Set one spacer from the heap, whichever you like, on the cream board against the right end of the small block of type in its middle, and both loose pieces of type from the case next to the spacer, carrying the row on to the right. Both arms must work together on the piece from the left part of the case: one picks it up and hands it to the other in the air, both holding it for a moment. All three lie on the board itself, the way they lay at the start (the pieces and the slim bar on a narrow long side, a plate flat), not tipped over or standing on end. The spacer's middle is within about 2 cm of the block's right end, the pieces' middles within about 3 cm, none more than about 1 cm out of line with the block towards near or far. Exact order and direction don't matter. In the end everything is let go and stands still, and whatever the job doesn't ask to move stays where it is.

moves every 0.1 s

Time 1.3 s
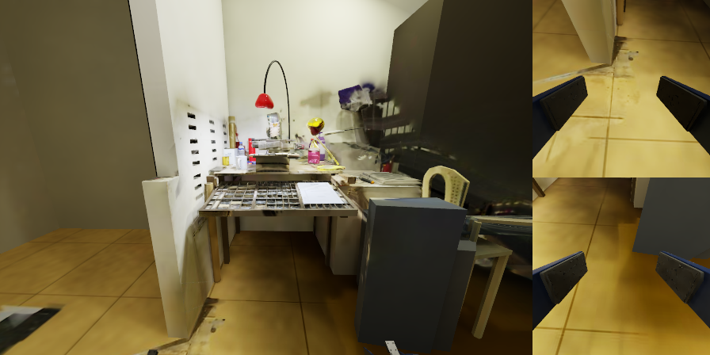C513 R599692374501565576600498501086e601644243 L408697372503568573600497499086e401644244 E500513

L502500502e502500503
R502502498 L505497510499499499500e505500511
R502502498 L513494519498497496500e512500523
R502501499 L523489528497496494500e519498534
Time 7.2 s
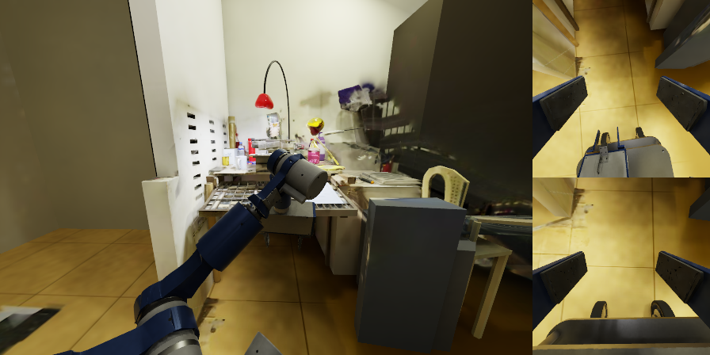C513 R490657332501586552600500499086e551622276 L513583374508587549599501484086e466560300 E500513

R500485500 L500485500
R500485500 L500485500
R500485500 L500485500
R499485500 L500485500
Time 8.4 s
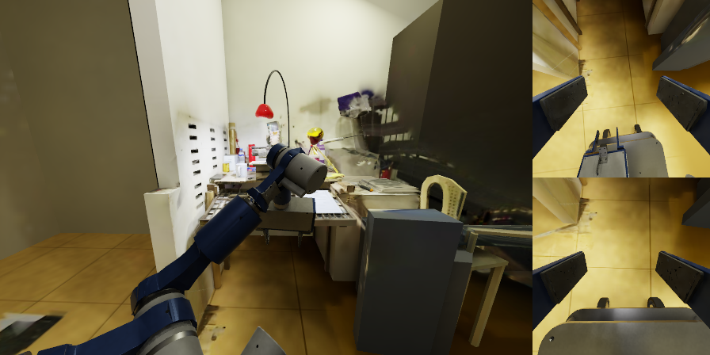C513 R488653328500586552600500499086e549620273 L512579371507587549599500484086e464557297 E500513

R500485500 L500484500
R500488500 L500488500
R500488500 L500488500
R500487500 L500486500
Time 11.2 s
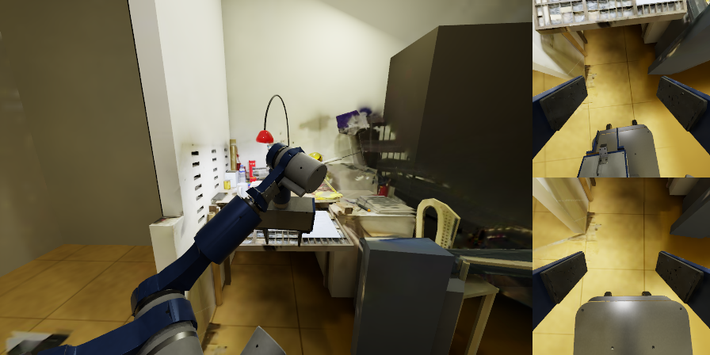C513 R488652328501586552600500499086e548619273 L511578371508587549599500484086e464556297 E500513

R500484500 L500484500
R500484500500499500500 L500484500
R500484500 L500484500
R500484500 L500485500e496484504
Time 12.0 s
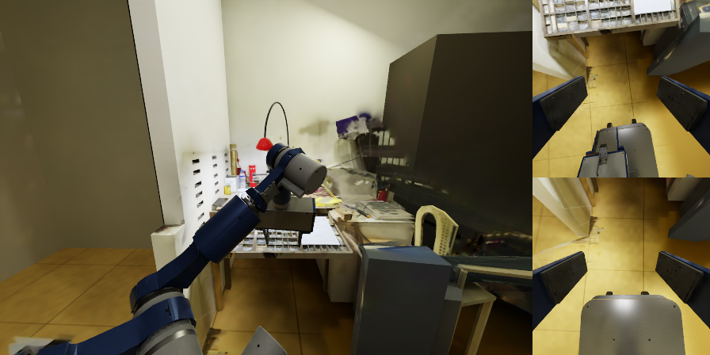C514 R490652332499585552600500501086e552619277 L513578374507587549599500485086e466556301 E500513

R500484500 L500485500
R500484500 L500484500
R500485500 L500484500
R500485500 L500484500
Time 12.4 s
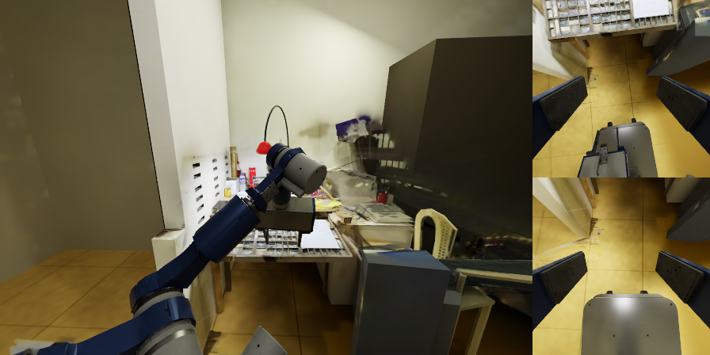C512 R490652330500585552600500500086e551620275 L513579373507587549599500484086e465557299 E500513

R500485499 L500485500
R500488499 L500488500
R500494500 L500494500
hold
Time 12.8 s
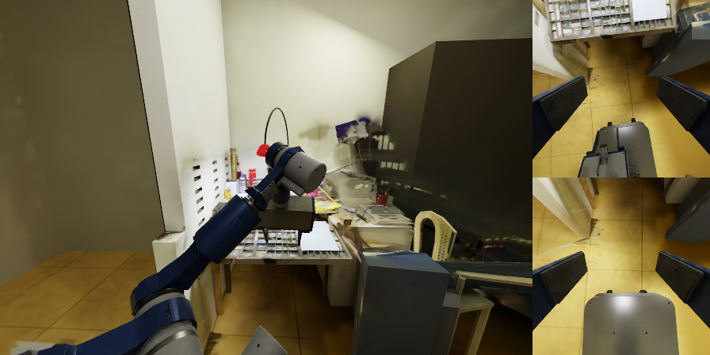C513 R488654332500585552600500500086e549621277 L511579374508587549599500484086e464558301 E500513

hold
hold
hold
E500643
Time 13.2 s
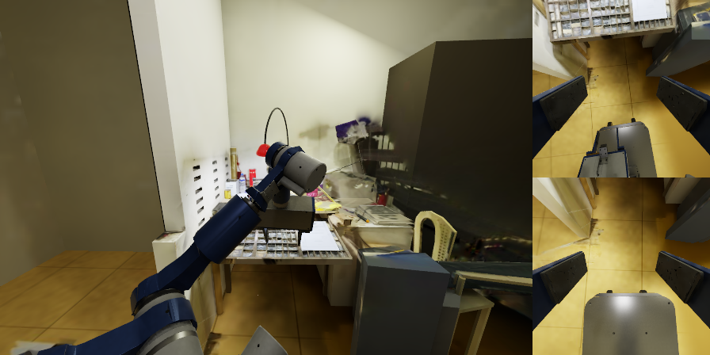C513 R488654332500585552600500500086e549621277 L511579374508587550599500484086e464558301 E500517

E500643
E500601
E500531
hold
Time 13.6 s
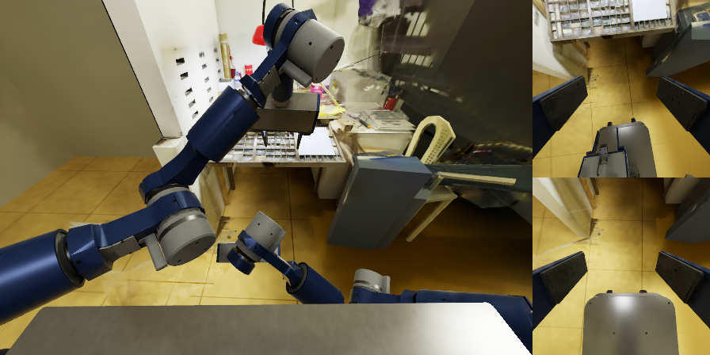C542 R489647325499585552600500501086e550615271 L512573368507587550599500486086e465551294 E500542

hold
B505499501
B510499501
B515498501
B518498501
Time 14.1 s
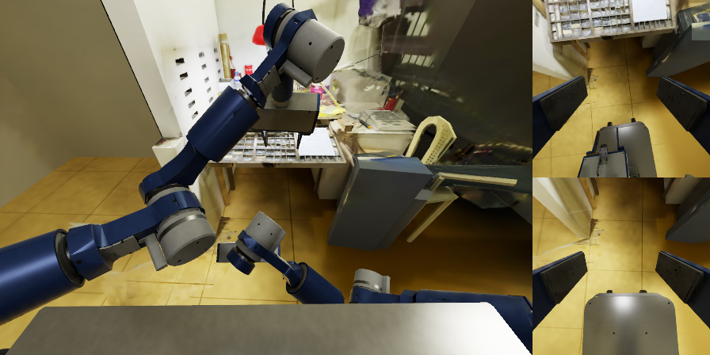C541 R489645327500585552600500501086e550612273 L512571370508587550599500485086e465549296 E500542

B519497500
B519497500
B519497501
B519497501
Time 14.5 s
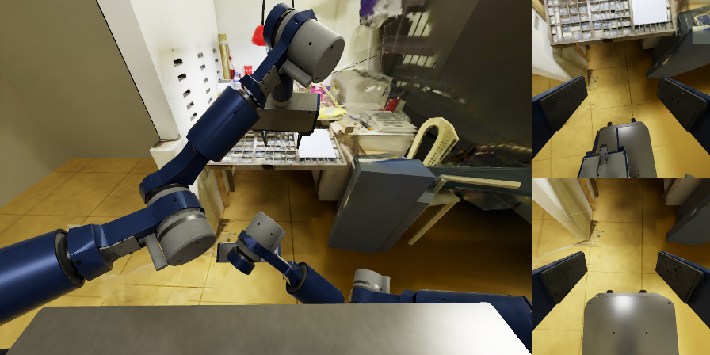C541 R488645328500585552600500499086e549613273 L512571371508587549599500484086e464550297 E500542

B520497500
B520497500
B520496500
B519496501
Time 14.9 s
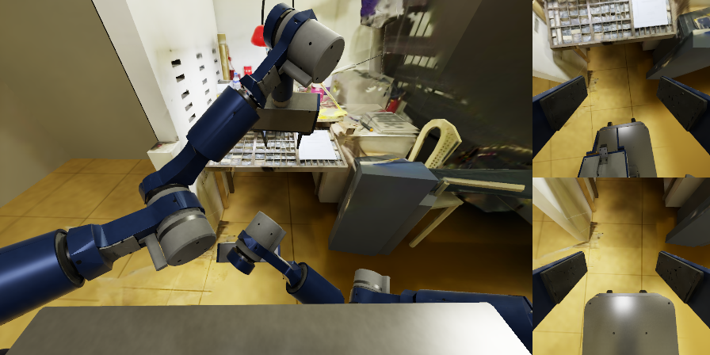C542 R489649328500585552600500500086e549616274 L511575371508587550599500485086e464553297 E500542

B519496501
B519497500
B519497500
B519497500
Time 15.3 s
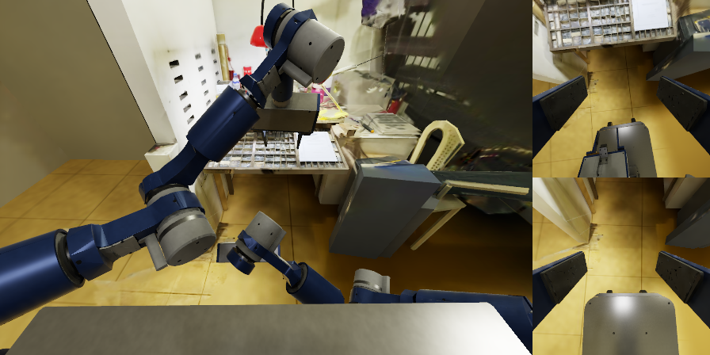C542 R487646325500585552600500500086e548614270 L510572367508587550599500485086e463551293 E500542

B519497501
B519497501
B520497500
B520497500
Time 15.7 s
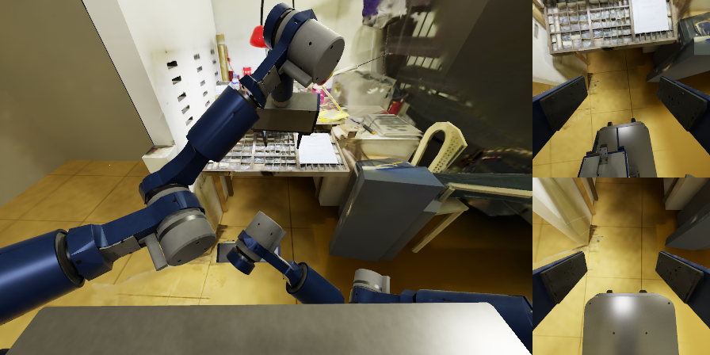C542 R488645320500585552600500500086e548613265 L510571363508587550599500485086e463550289 E500542

B520497501
B519497501
B519497500
B519496500
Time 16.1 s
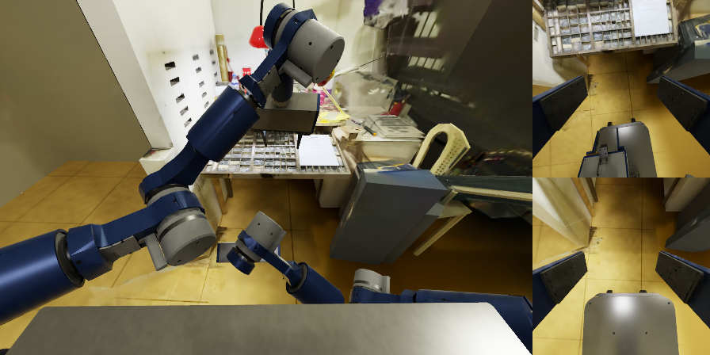C542 R490644324500585552600500500086e550611270 L513570367508587550599500485086e465548293 E500542

B519496501
B519496501
B519497500
B520497500
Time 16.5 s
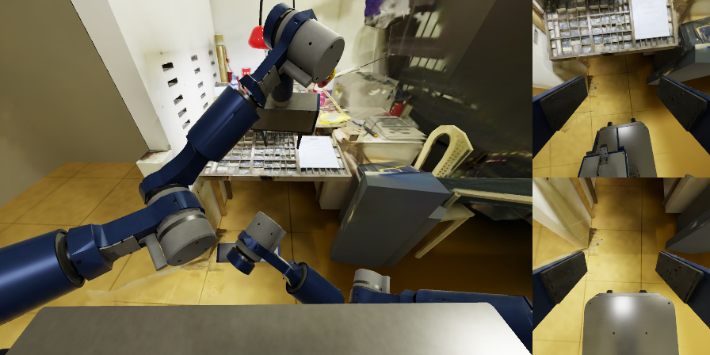C542 R487647325500585552600500501086e548615271 L510573368508587550599500485086e463552294 E500542

B520497501
B520497501
B519497500
B519497500
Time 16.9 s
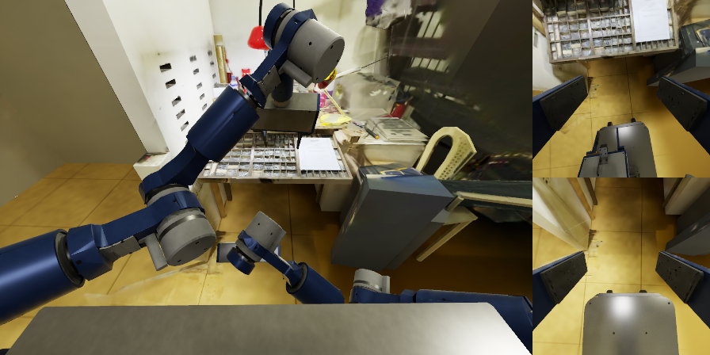C541 R488644326500585552600500500086e549612272 L511570369508587550599500485086e464549295 E500542

B519497501
B519497501
B519497500
B519497500
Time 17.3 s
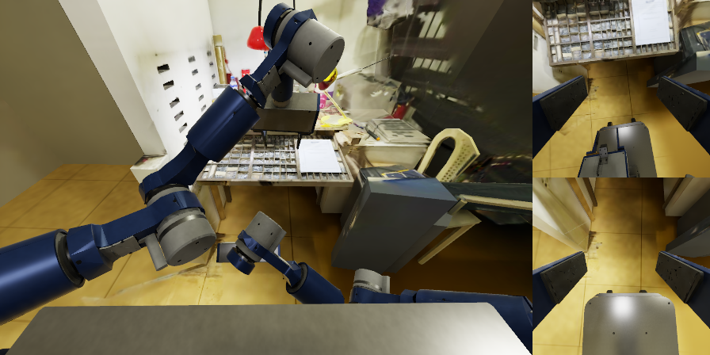C541 R490647325500585552600500501086e551615271 L512573368507587550599500485086e466552294 E500542

B519496501
B520496501
B520496500
B520497500
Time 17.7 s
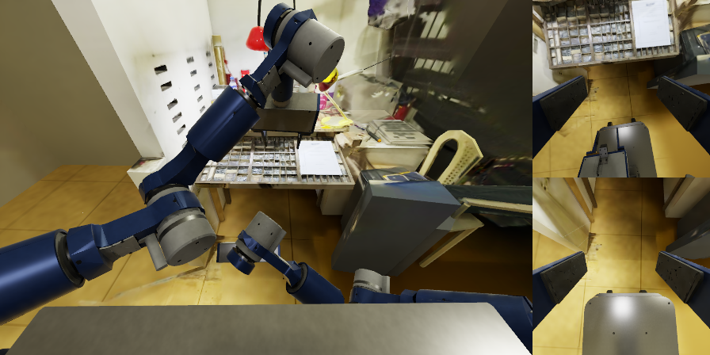C542 R487644329500585552600500501086e548612274 L510570372507587550599500485086e463549297 E500542

B519497500
B519497501
B519497501
B519497500
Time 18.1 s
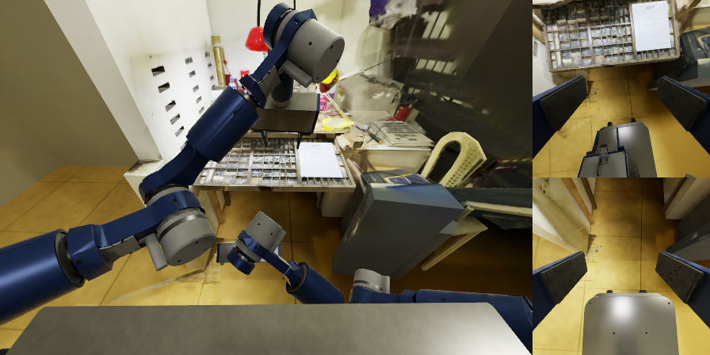C541 R489645327500585552600500501086e550613273 L512571370508587550599500485086e465550296 E500542

B520497500
B519497501
B519497501
B519497501
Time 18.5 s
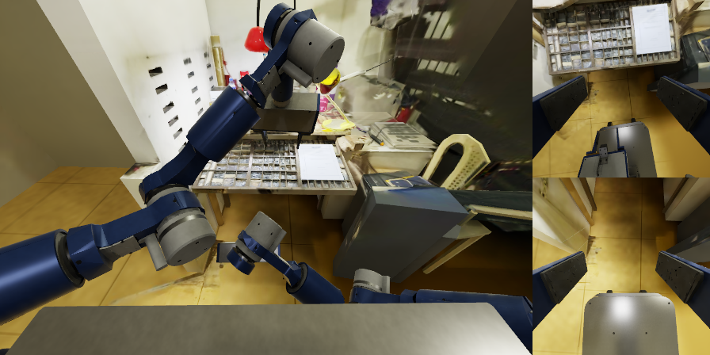C542 R487645327500585552600500500086e548613272 L510571370508587550599500484086e463550296 E500542

B519497500
B520497500
B520496501
B520496501
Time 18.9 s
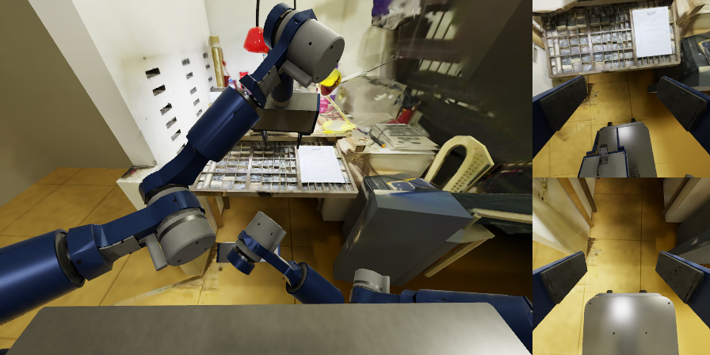C542 R491645326499585552600500501086e552612272 L513571369507587550599500486086e467549295 E500542

B519496500
B519497500
B519497500
B519497500
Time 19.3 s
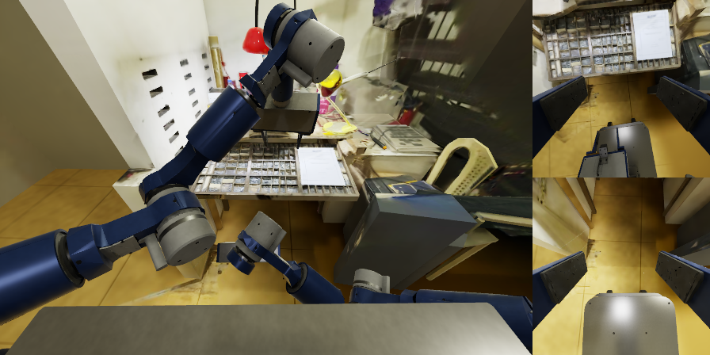C542 R488644324500585552600500500086e548611269 L511570367508587550599500484086e463548293 E500542

B519497501
B519497501
B519497500
B520497500
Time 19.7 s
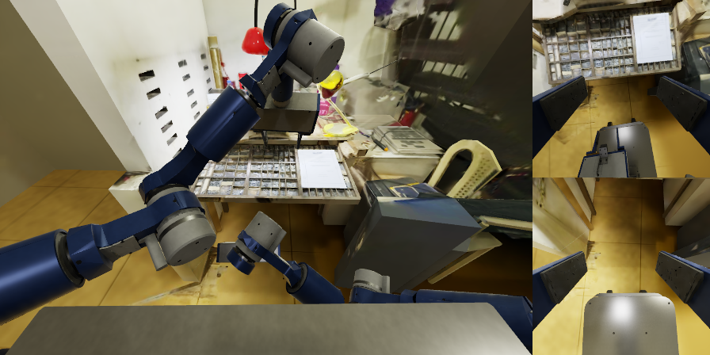C541 R486643329500585552600500500086e547611274 L509569372508587550599500484086e462548298 E500542

B520497501
B520497501
B519497500
B519496500
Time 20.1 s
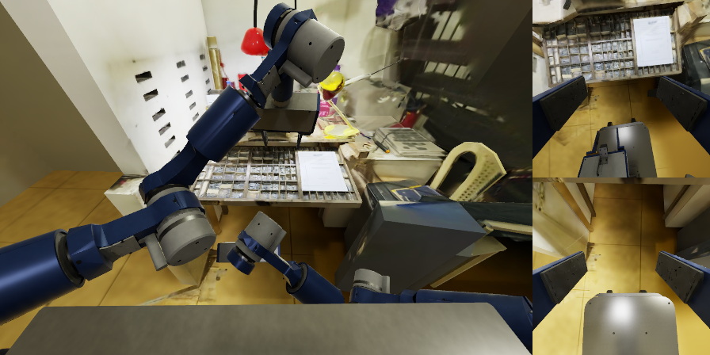C541 R489645325500585552600500500086e550613270 L512571368508587550599500484086e465549294 E500542

B519496501
B519496501
B519497500
B519497500
